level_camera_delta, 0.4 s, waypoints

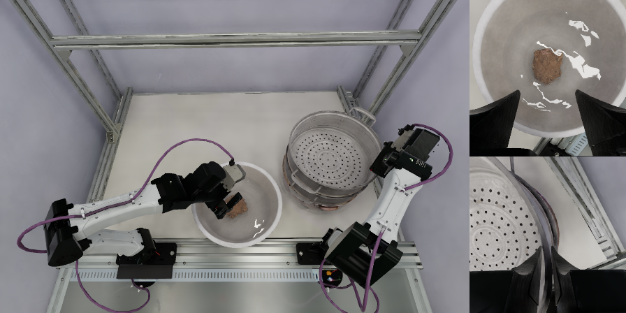R 436 746 396, 21 77 60, 86 15 -50, 11. L -53 794 317, 54 76 36, 56 0 -83, 84. Camera 953, -2 86 51, 100 2 0

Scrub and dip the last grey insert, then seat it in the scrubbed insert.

R503498502502502499528 L500500500500500500501
